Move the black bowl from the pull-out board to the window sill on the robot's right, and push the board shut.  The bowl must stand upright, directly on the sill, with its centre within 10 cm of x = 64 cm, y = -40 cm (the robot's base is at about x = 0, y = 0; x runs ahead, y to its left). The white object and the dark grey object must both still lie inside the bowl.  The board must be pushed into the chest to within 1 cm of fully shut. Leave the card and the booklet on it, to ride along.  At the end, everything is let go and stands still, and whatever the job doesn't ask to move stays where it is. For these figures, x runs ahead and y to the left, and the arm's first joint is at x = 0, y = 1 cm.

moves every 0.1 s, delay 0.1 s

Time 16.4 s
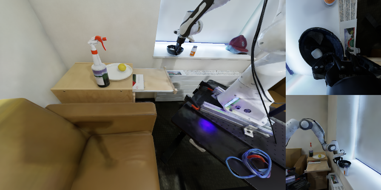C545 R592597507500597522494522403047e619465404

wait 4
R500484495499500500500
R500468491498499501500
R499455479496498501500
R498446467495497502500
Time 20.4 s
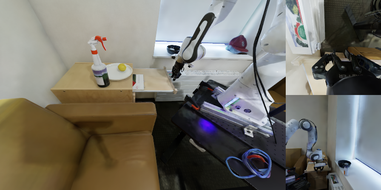C545 R576630436490599500512501401047e610466402

R453501497500503505500
R463501498499503504500
R456501497499503505500
R450501497499503505500
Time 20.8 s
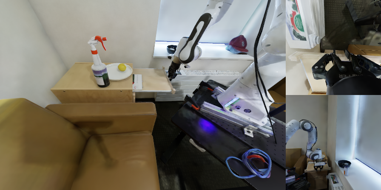C545 R567630435487599500512502401047e607467402

R448500497499503505500
R443500496499503505500
R440500496499503505500
R443500496499503505500
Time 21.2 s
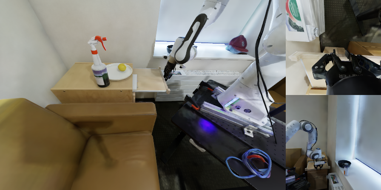C545 R555630434484599500512502401047e603469402

R441499496498503505500
R440499496498503506500
R444499496498503505500
R443499496498503505500
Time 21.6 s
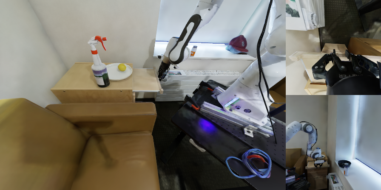C545 R542630433481598500512502401047e598472401

R441499496498503505500
R444499496498503505500
R441499496498503506500
R440498496498503506500
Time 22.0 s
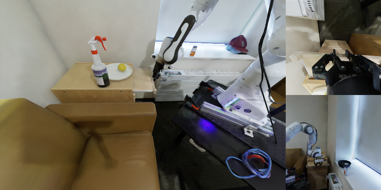C545 R529630432478597500512503401047e593475400

R443498496498503506500
R441498496498503506500
R440498495498503506500
R443498496498503505500
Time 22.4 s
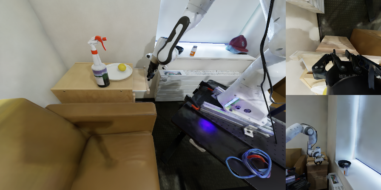C545 R515630431474597500512503401047e589479400

R445498496497503505500
R450498496497504505500
R456499496497504504500
R462499497498504504500
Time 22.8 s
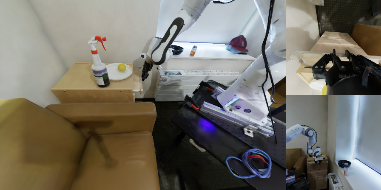C545 R504630430471596500512503401047e584482399

R467499497498503503500
R472499497498503503500
R475499498497503502500
R478499498497503502500
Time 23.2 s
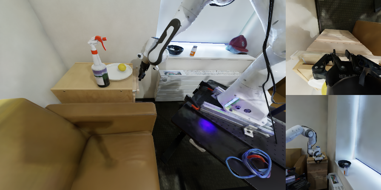C545 R498630430470595500512504401047e582484398

R479499498497503502500
R479499498497504502500
R479499497497504502500
R482499497498504502500
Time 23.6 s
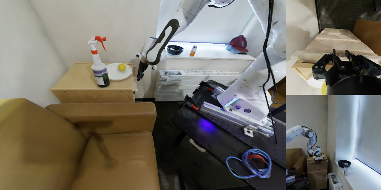C545 R495630430470595499512503401047e581485397

R484499497498503502500
R487499497498503502500
R489499498498503502500
R490499498498503502500
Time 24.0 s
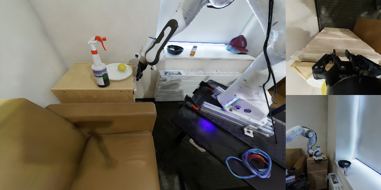C545 R493630430469595500512503401047e580486397

R490499498498503502500
R491499498498503502500
R492499498
R495499498
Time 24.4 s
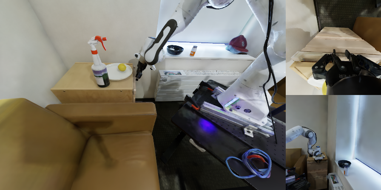C545 R492630430468595499509502400047e580487397

R498499499
hold
hold
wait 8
R516486500500500500540
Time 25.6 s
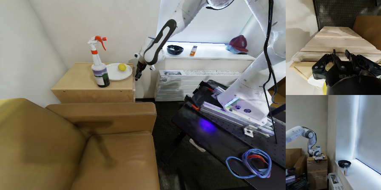C545 R491630430468595499508502400047e581486398

R532473501500499500540
R537452501500499500539
R542435502501498498530
R538446500502497497521
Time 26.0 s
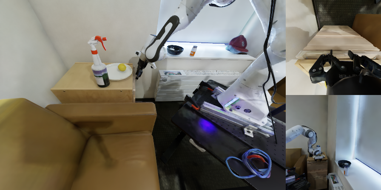C545 R493621431464593498506500400078e585481398

R535465496501497495512
R530486493501497495500
R526499492500497495500
R523503494500498496500
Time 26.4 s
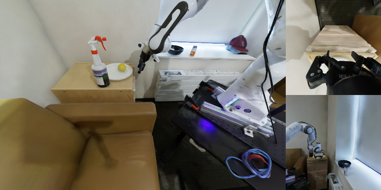C545 R496612431465594499507501400090e590472397

R522503497500498496500
R518500500501498497500
R514498503501498497500
R508497503
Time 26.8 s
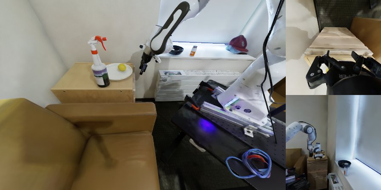C545 R501613430467594498508501400090e591471396

R503497501
hold
R498501500
R498502500
